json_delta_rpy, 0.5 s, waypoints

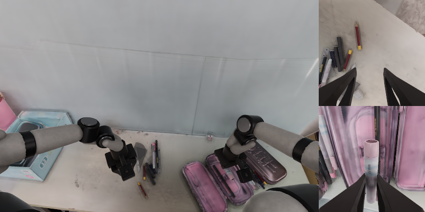R 377 -264 72, 0 0 -100, -32 95 0, 16. L 339 128 110, -19 -11 -97, -43 90 -2, 44. Camera -4 -13 792, 71 2 -70, 1 -100 -2

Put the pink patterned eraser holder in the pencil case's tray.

{"right": {"position": {"x": -10.7, "y": -40.1, "z": -42.0}, "rotation": {"roll": -0.1, "pitch": 0.4, "yaw": 4.0}, "grip": 0.03}, "left": {"position": {"x": -15.2, "y": -31.2, "z": -22.1}, "rotation": {"roll": -1.6, "pitch": 4.4, "yaw": 4.1}, "grip": 0.35}}
